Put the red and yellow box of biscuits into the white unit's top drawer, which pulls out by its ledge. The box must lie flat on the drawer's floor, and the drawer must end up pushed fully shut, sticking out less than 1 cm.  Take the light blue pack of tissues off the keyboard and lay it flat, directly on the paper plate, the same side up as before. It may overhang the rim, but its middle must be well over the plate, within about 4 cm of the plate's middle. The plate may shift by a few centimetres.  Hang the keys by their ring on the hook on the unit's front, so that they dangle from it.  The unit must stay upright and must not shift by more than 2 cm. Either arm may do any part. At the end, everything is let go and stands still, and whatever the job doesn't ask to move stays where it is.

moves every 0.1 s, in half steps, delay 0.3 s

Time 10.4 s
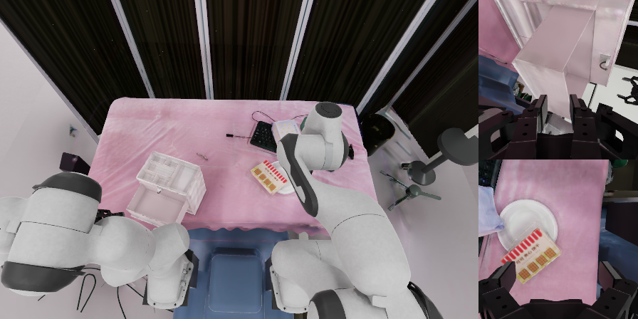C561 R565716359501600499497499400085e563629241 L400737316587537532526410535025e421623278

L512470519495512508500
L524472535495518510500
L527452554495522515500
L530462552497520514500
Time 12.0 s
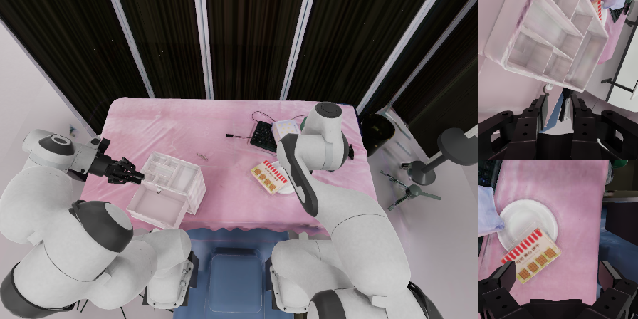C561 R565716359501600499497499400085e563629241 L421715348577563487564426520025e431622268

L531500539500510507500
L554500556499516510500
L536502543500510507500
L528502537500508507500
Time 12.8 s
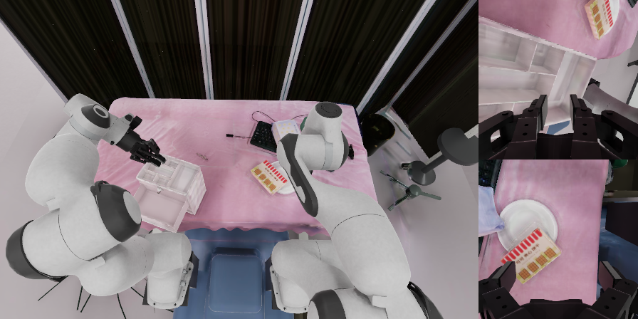C561 R565716359501600499497499400085e563629241 L437715365565571473575434507025e432622280

L536504534501512506500
L557508550500518512500
L540510538499512510500
L531512530503510508500
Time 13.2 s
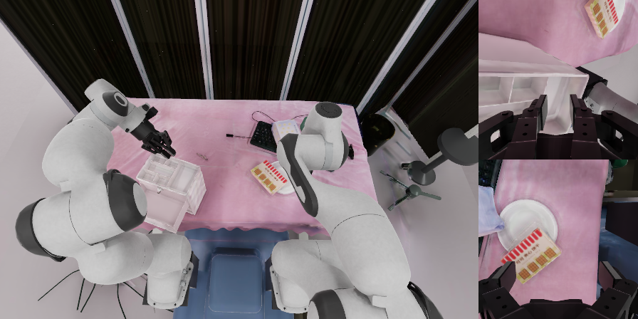C561 R565716359501600499497499400085e563629241 L445715373558575467579439500025e433622287

L536510527503514508500
L560518540502518511500
L544516534501512509500
L532518525503510508500
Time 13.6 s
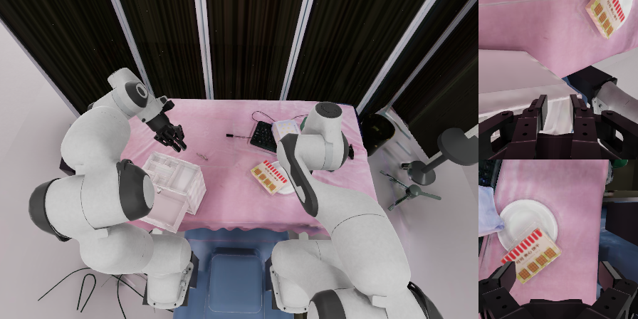C561 R565716359501600499497499400085e563629241 L454717380549579462582444491025e436623295

L537518522504514507500
L562528532505518511500
L546526525503512508500
R497512507499494503460 L532524518504510507500
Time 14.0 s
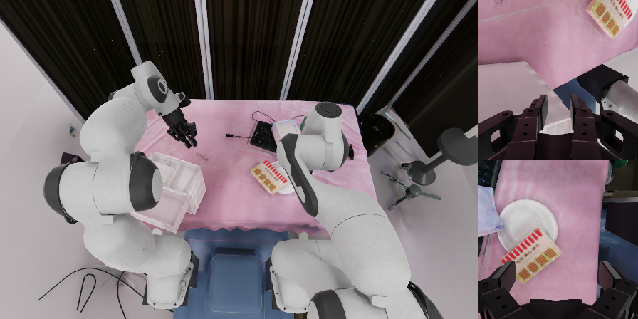C561 R565716359501600499497499400085e563629241 L463721386540582459584449481025e439624302

R495524515499490506460 L535524514504512507500
R494532520497488507460 L561538519505516511500
R495522515498492504460 L548530517503512508500
R493526511500488507462 L535528514506510506500
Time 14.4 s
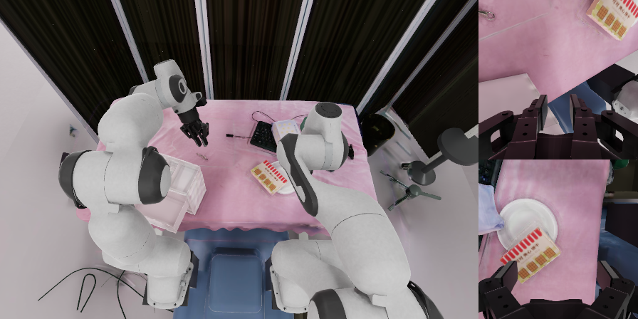C561 R565718360500600499501499400072e563628243 L473727390531585457584455471025e442626308

R491538512499482510471 L534528509506512506500
R491556515497480511480 L559544508507516507500
R492538514500486507489 L547536508504510507500
R492532503501486509500 L533530512504510507500
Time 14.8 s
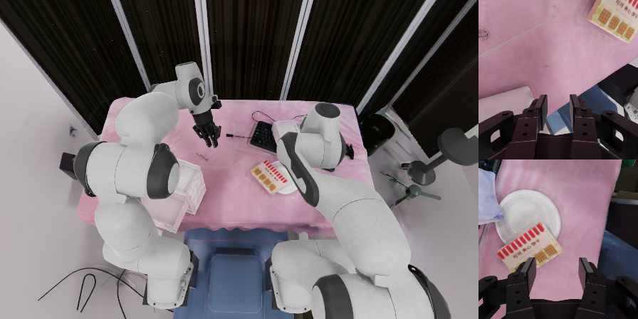C561 R564724362495600497511498401036e565626249 L482733393522588457583460461025e446629313

R495538492502482511500 L535528511506514506500
R494556490500480512500 L560544510507516507500
R494540499500486507500 L546536506504510507500
R494536494500486507500 L532528510504510507500
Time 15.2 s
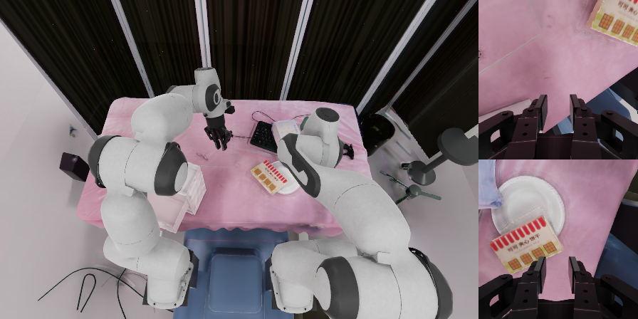C561 R562733363490599496524498403025e567624255 L492740394513590458580465451025e450631318

R495542489502482511500 L536528513506512506500
R496558482501480513500 L560544510507516507500
R496540490501488509500 L545536505506510506500
R493534493500488507500 L535528511506510506500
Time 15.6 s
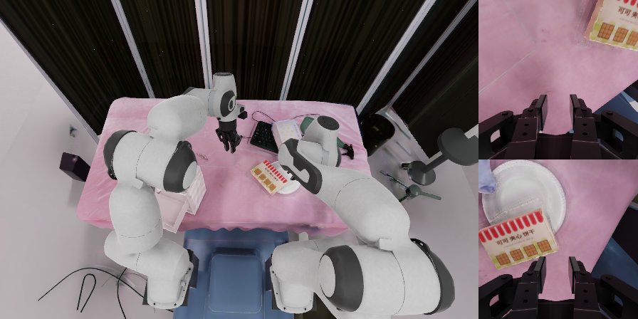C561 R562742361484599494536500407025e569623260 L501748396505592460577471443025e455635322

R493540488501482509500 L535526511506512506500
R497552483500482512500 L553540509504514507500
R498542489501486509500 L546538506504510507500
R496526493501490506500 L528522511505508504500
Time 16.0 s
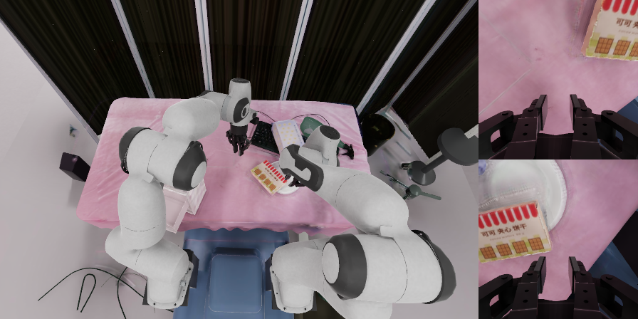C561 R561751358479597491547502412025e571622265 L510755397497593464572477435025e461639327

R494522494500492504500 L520512509504506502500
R497522492500492504500 L524514504502506503500
R500518496500494504500 L521516503502504503500
R499512498500496504500 L517510504504504502500
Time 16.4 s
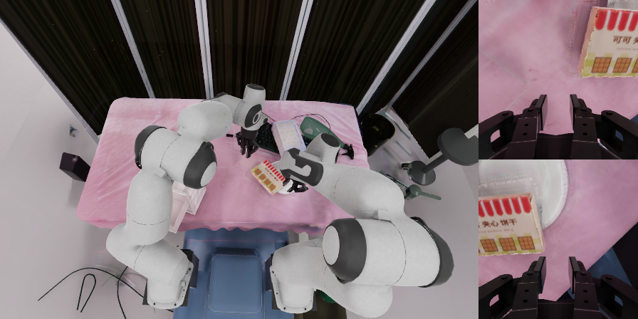C561 R560758355475596490555505416025e571622270 L517761398492594467568481429025e466644330

R499512498499496503500 L512506504
R499512498501496502500 L514508503503502501500
R497512499501496502500 L514512503501504502500
R498512497501496502500 L514510503
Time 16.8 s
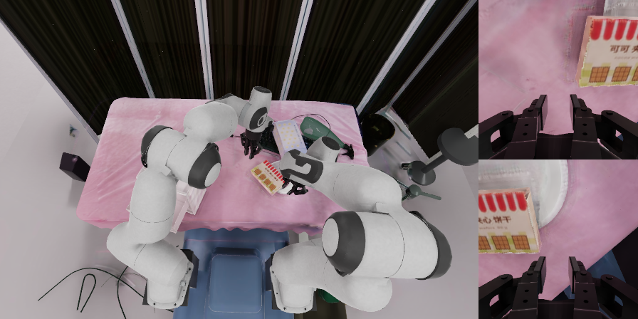C561 R560761354473596488558506419025e572622273 L521764398489594468566483427025e469647331

R499510498 L511506503
R498504501 L506500501
hold
hold
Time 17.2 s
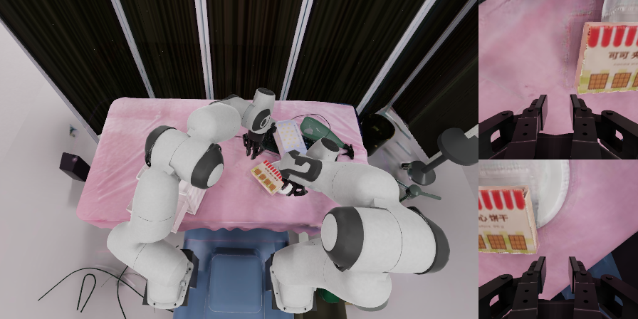C561 R560763353473596488560507420025e571622275 L523766399488594469565484426025e470648332

hold
R497524502499500503500 L501522497
R496550505 L501546494501500502500
R497570507 L503564493
R498564508503498501500 L504560495
R497534507 L503530501
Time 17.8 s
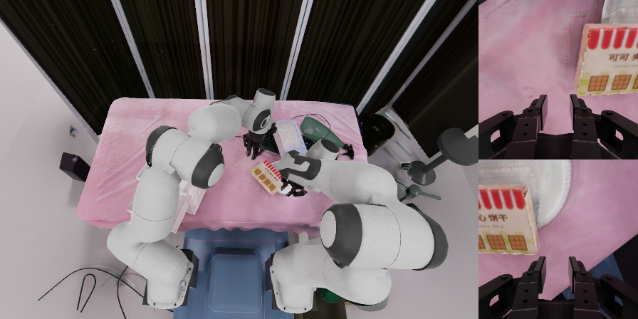C561 R559767353471595488560508420025e570622281 L523769398487594469565484426025e471650333

R499526503 L499524503
R498528504 L501526502
R498536504 L502534499
R499530503 L502528499
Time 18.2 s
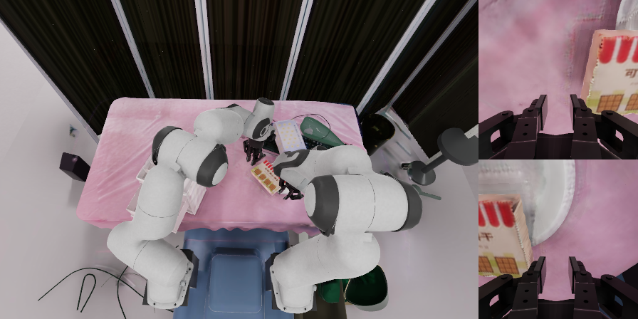C561 R559776354471595489560509421025e565623295 L523778398487594469565484426025e473654336

R494510509 L507508496
R491500512 L509498492
R491500512 L510498489
R490502511 L509500488
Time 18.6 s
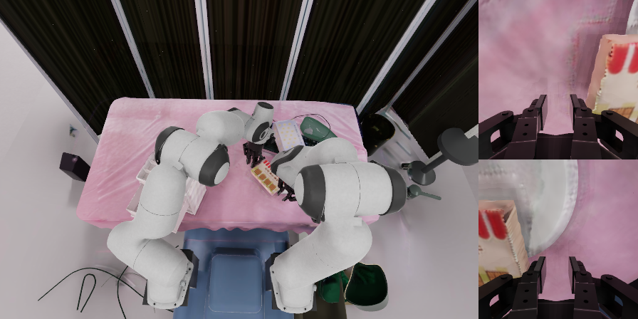C561 R558782355471595489560509421025e562625301 L524783397487594469565484426025e474655337

R488500515 L512500485
R484500517 L514498482
R486500516 L514498482
R487498517 L514500482
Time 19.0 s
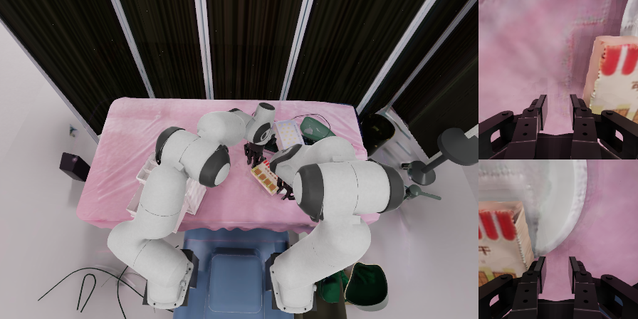C561 R558782356471595488560509421025e562625302 L525783396486594469565485426025e474655336

R487498517 L514502482
R487498517 L516502483
R487498517 L516502483
R487496517 L516502483
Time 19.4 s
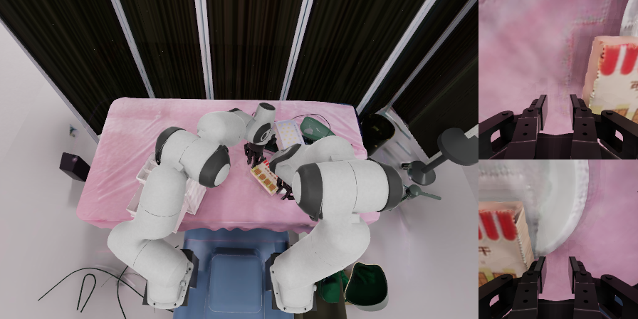C561 R557782356471595488560508421025e562625302 L524783396486594470565486425025e474654336

R487496517 L514502482
R487496517 L514502482
R487496517 L514502482
R487476517 L514482482
R488456515 L516460481
R479420508499500503500 L505426474498498501500
R472402504 L498410466497496502500
R457394496498496504500 L476406454492496503500
R449400489499492506500 L463412445490494504500
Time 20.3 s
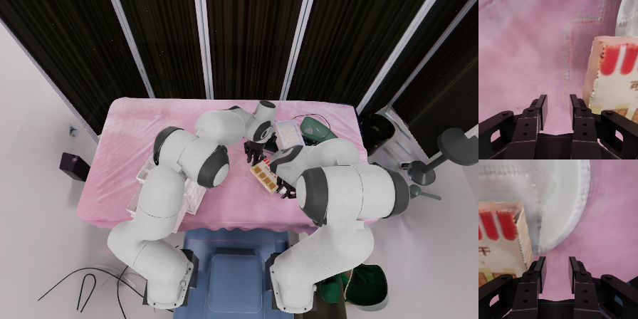C561 R556775356471595487560508421025e565624293 L524775396486594471566487426025e472650333

R442404486497492507500 L456414440490492504500
R443404488499494506500 L459412441492492503500
R444402485497494507500 L460410440492492503500
R444402485497494507500 L461412442492492503500
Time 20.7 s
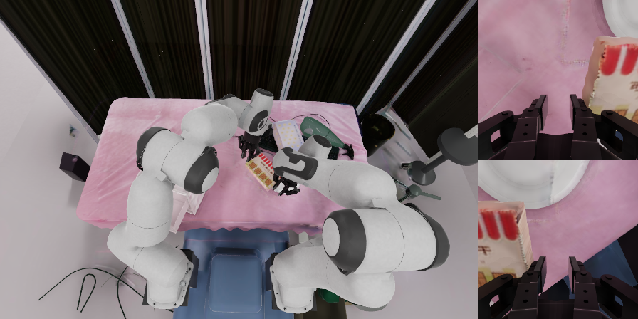C561 R547755352468593483564508424025e573622271 L513755391483593467569488429025e465639324

R442406486497494507500 L460414443492492503500
R438408487499496506500 L457416442490492504500
R430416482497494507500 L450424439490492504500
R425422478498492508500 L445430435493492504500
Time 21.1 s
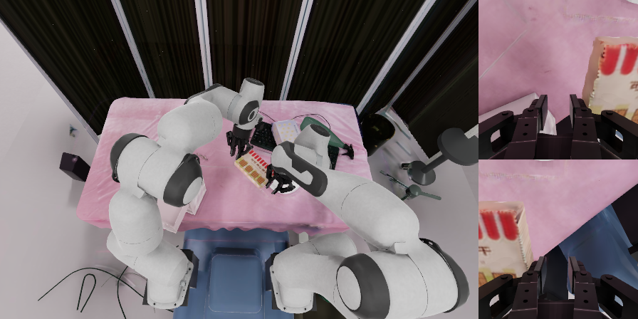C561 R538736346465591477568507427025e577625255 L501736383481591463574488433025e457630312

R429442480497494507500 L451450441494492501500
R437456485499496506500 L462464446494492501500
R442466489500496504500 L467476450493492500500
R457474496 L486484462496496500500
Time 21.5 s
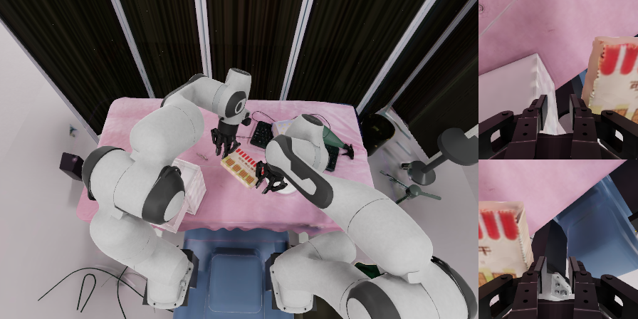C561 R525721339464589471572507431025e580628248 L486720373480589458578489438025e449625301

R452476495500498504500 L482486459496496498500
R446480489500496507500 L473488453496494500500
R432476486500494507500 L456486445493492500500
R450482496 L476486458496494498500
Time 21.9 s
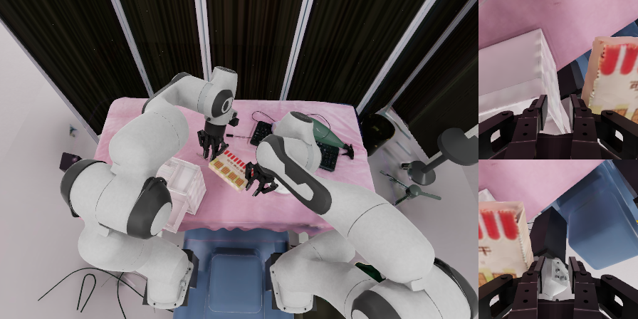C561 R518717335463587468574507433025e582629247 L478716368479587456580489441025e444622292

R453488496502500503500 L482494459494496499500
R445492492500498504500 L474500455496494500500
R429490485499494506500 L456500445494492499500
R448492497 L475496459498494497500
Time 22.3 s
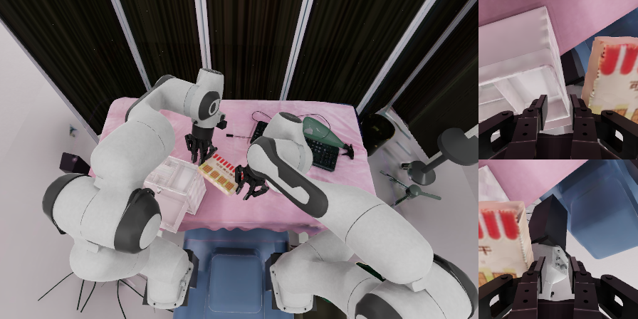C561 R509714330463586465577507436025e583629248 L468713362480586453583490445025e440621285

R452494499500498504500 L480498461496496498500
R444494493500498504500 L473502456493494500500
R427494482500496504500 L457502446493492500500
R446494496 L476500461498494497500
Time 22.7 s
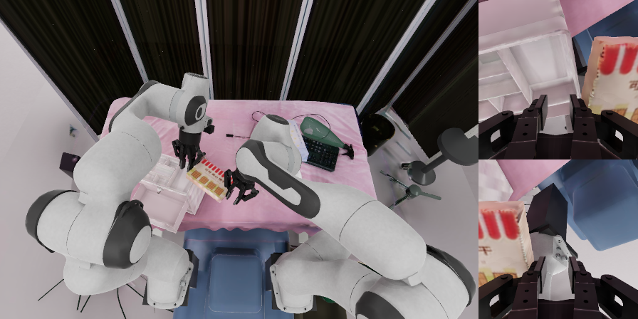C561 R501713326463585461580507440025e582628251 L458713355481585451586490449025e436621278

R451494497500498504500 L481498462497496499500
R444494493500496504500 L473500456494494499500
R427494484500494504500 L456502448494492499500
R445494494 L477502463498494497500
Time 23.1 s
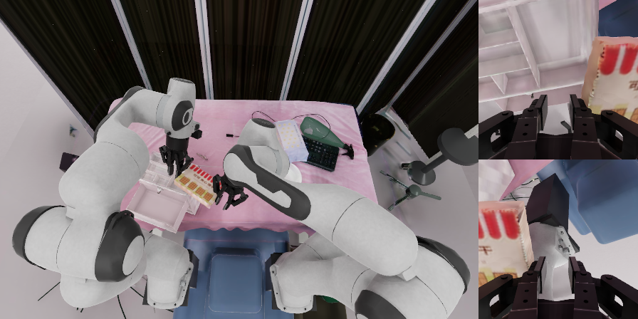C561 R492713321464584459582507443025e581626254 L448712349482584448588490453025e434622271

R450492496500500507500 L481500462496494498500
R443492491500498507500 L474502458494494499500
R424494484499494506500 L456502448494492499500
R442496494 L475502464498494497500
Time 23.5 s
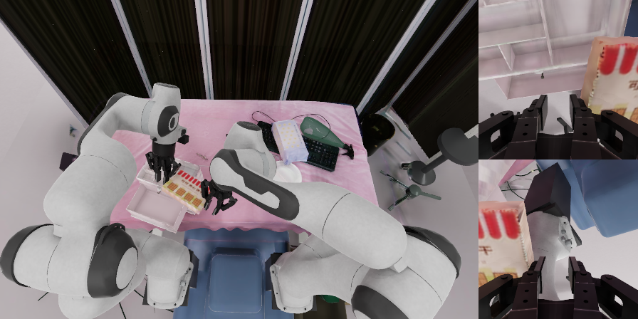C561 R483713316465582456584507447025e578625258 L438712342483582446590491458025e432623264

R448496499500498504500 L481502465496494498500
R441494496501498506500 L471504461494494499500
R423494486499496506500 L455504450494492499500
R442496494 L476504465498494497500
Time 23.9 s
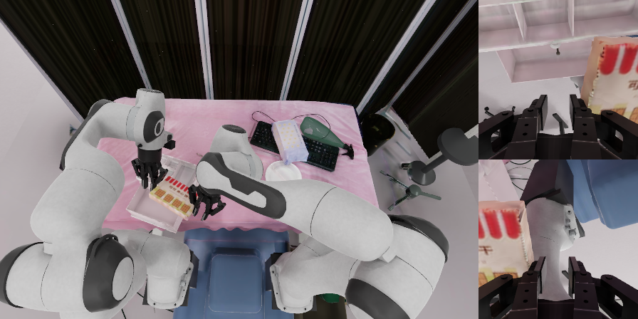C561 R474713312466581452587507451025e575623263 L428712336485581444592491462025e430625258

R446500503500498504500 L479508473496496498500
R435504505501496506500 L469514472494494499500
R415508499499496506500 L448518466494490499500
R437506504 L471514476498494497500
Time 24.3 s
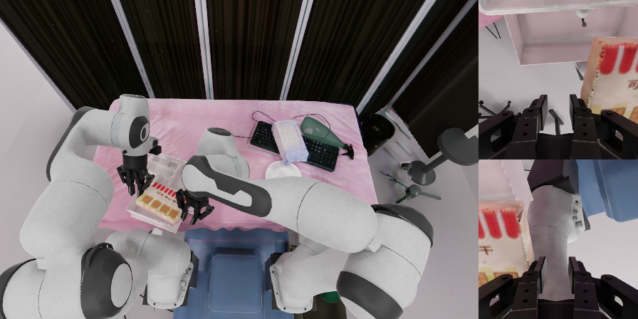C561 R464714308467580449589507454025e569622268 L417712330486580442594492466025e430626254

R449508513500500504500 L485518488498498497500
R451512516501498506500 L488526491498496497500
R441518515 L478532490497494495500
R448516516500500504500 L484526493497496495500
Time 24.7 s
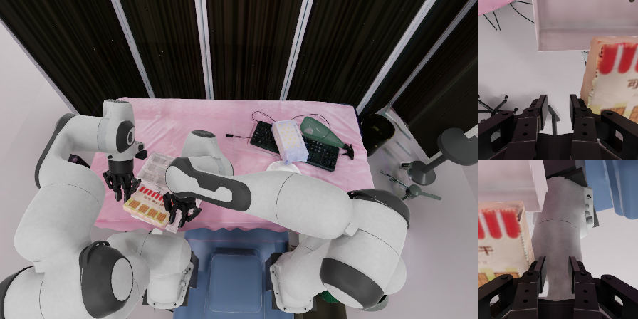C561 R455716307469579447590507458025e562621274 L407714326487579440595493470025e431626254

R465500512 L504512495
R476502510 L514516496
R480510510 L519524493
R480514510 L517528494
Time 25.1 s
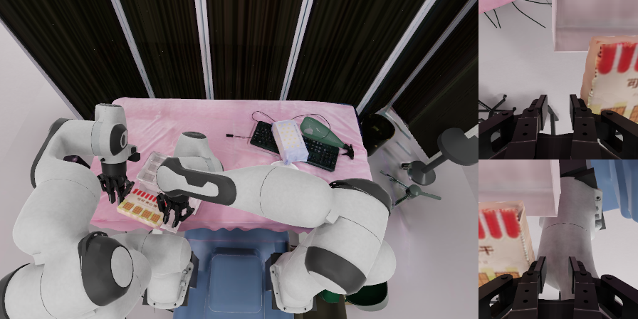C561 R448721308470578445591508460025e556622278 L400718326489578439596492472025e431625257

R479512511 L516524492
R478506509 L516518492
R478508509 L516520492
R479510511 L517522494
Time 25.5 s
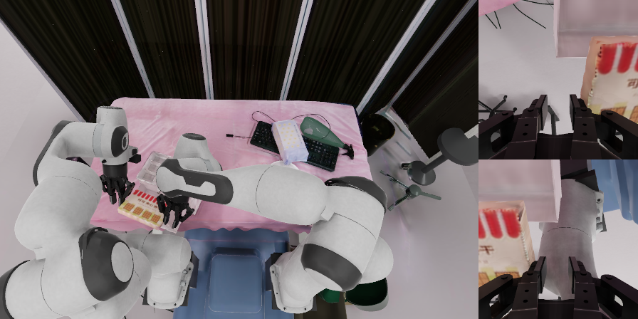C561 R448724308470578445591507460025e555622280 L400722326489578439596492472025e431625258

R479506511 L517518494
R480498510 L519510493
R480492510 L519506493
R480492510 L519504493
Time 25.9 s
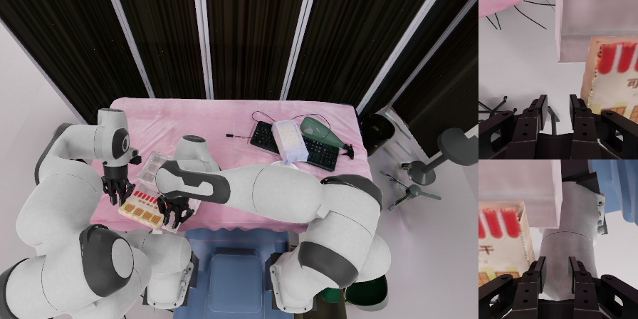C561 R448727308470578445591507460025e554622281 L399725326489578439596492472025e431624259

R480492510 L519504493
R482492509 L519504493
R482492509 L519504493
R482492509 L519506493
R482492509 L519506493
R484512512507504500500 L523526500502500496500
R487532517510506496500 L527546509508504495500
R491542527510506494500 L531554516508504495500
R492534533507504496500 L530546522505502497500
R494518544506502499500 L531532528503500498500
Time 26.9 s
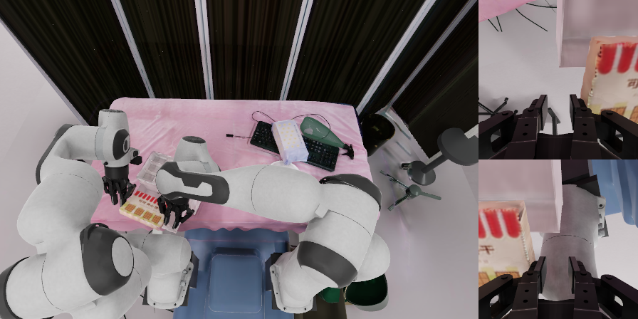C561 R448730308471580448591507459025e553622282 L400728327488581442595493470025e431624261

R496510547 L533526531
R493510538511502498500 L529520520508500495500
R488512526517502497500 L524522509514500492500
R484518512528502492500 L520528495526498489500
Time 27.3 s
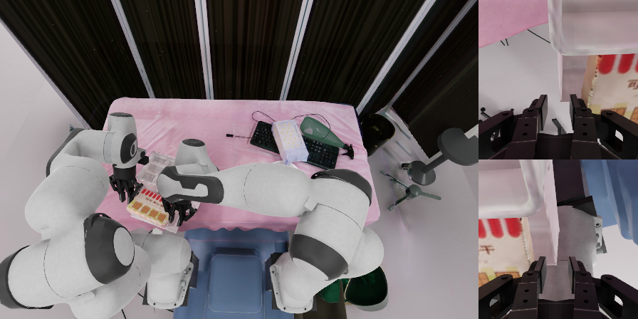C561 R451737314474583450591504459025e550623284 L403735334486583446595495468025e430623263

R484524508536502490500 L519534488532498487500
R484526505533502489500 L518536487532500487500
R484524505530502491500 L518536487528500488500
R485522509518502496500 L516536492515500491500
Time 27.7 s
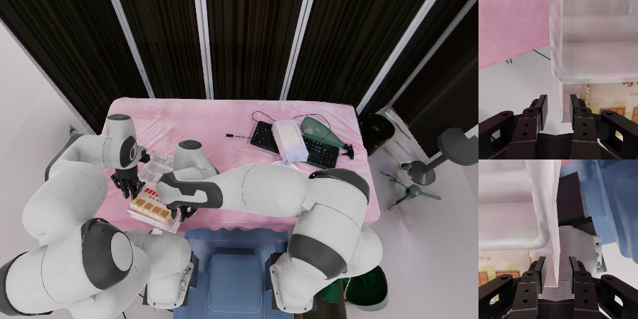C561 R451741317480592465592504460025e549623284 L403739336491592461594496467025e430625258

R484522508512502500500 L516534492506500494500
R484518508 L516528495502500496500
R486514508 L515522498
R492514503 L510520496
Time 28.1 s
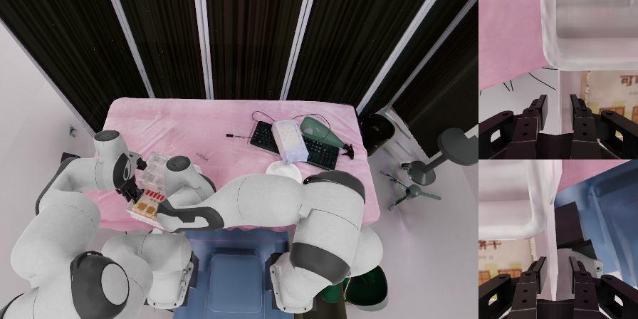C561 R451747317486596478592504461025e548623283 L404745335495596474594496466025e430629247

R498518501 L504518500
R500520500 L504518500
R500520500 L504518500
R500514500 L503512501
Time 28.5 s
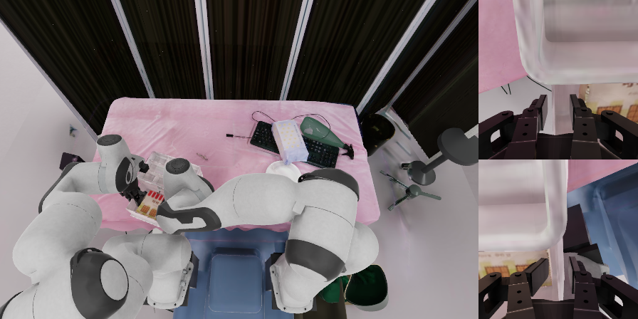C561 R449749318485597480591506460025e546624284 L405748335496597475594495466025e430628249

R500506500 L502506499
Le491504496
hold
hold
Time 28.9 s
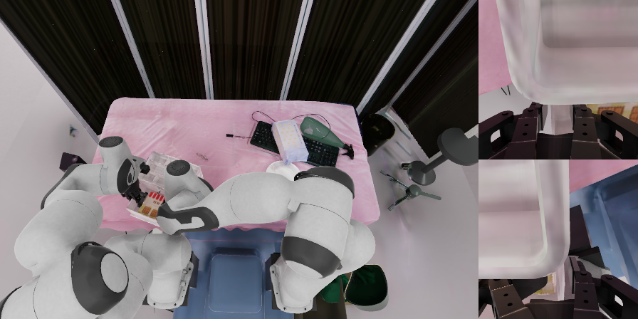C561 R449751318485597480591506460025e544624285 L405751335496597475594495466025e430627250

hold
hold
R502476499 L499476503506500499500
R503448498 L498452504511500495500
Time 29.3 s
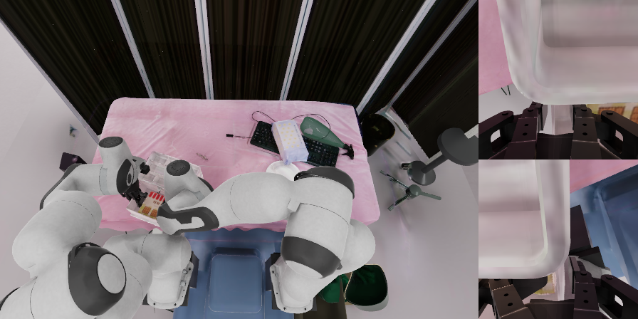C561 R449751318485597479591506460025e546624284 L405751335496597475594495466025e429629247

R508410497 L495422496514500489500
R508396497 L492412486516500483500
R509410511501504497507 L490438480508498479500
R509430522500508496507 L490470473501498476500
R509444530500510496505 L490490476497500476500
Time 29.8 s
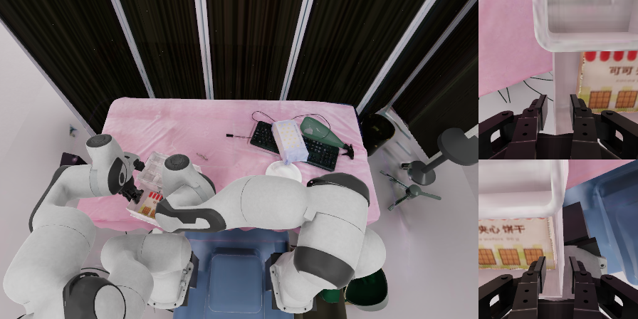C561 R450739317484597479591507460025e551622280 L405739335501599483594493466025e430634237

R509452544498516497500 L487486480498500478475
R509460556498520497500 L486480473497498476475
R512472565497522495500 L487484475497498476478
R511482566499522494500 L487492475499498475487
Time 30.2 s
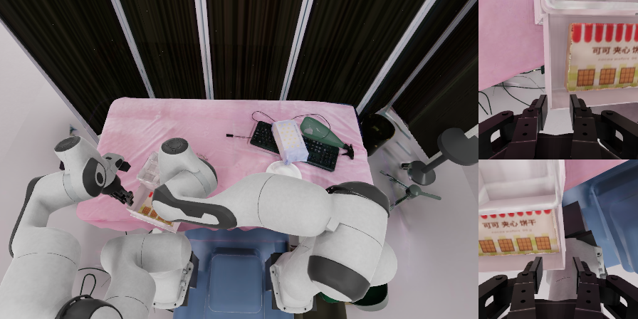C561 R451722323484597480588505452032e556622276 L403732329520597485591476467022e430639230

R508488566499522494500 L490500476500498477500
R511492566499522494500 L490502473500496477500
R512494568499522494500 L494508471500496477500
R511494571499524494500 L494516471501496476500
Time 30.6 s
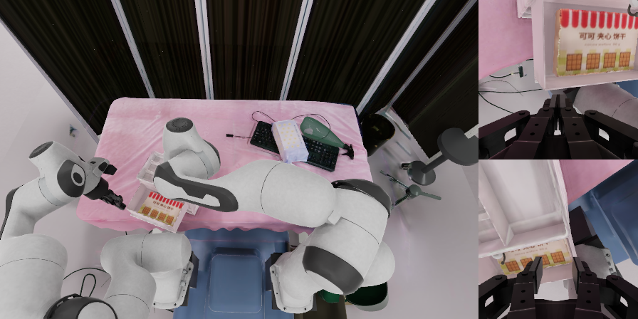C561 R453718336483597481578502438032e555622279 L401730323537592484586460469001e428640230

R510496569499522494500 L495522473502494477499
R511498571499522494500 L504532483503492479499
R512498568499522494500 L512542493506492480499
R512498568499522494500 L518552498507492481499
